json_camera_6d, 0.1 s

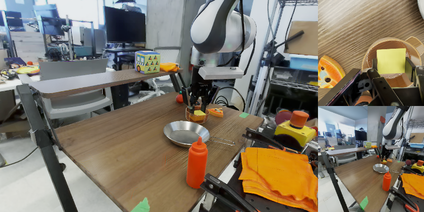R 140 22 661, -5 93 37, -93 9 -35, 43. Camera 292, 6 -92 -38
{"arm": {"position": [0.140, 0.022, 0.661], "rotation": [0.360, 0.364, -0.859, -0.931, 0.090, -0.353], "gripper": 0.043}}

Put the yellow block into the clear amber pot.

{"arm": {"position": [0.141, 0.017, 0.658], "rotation": [0.360, 0.365, -0.858, -0.931, 0.090, -0.353], "gripper": 0.045}}
